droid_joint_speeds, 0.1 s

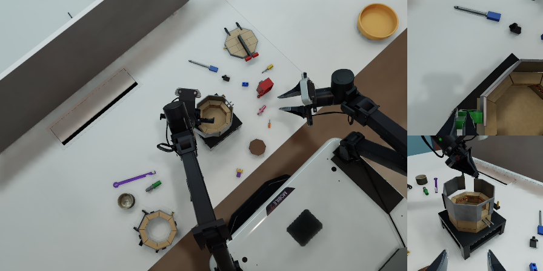R joints -4 49 33 -7 -51 -19, 279 -190 221, 63 73 -27, 76 -65 0, 38. L joints -26 118 112 -44 14 20, 481 30 166, 42 -49 -77, -76 -65 0, 9. Camera 204 200 1200, 17 -13 -98, -69 -73 -2

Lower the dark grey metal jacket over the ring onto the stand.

[0.03, -0.03, -0.01, 0.01, 0.04, 0.00, 0.57, 0.01, 0.00, -0.12, 0.12, 0.01, 0.01, 1.00]
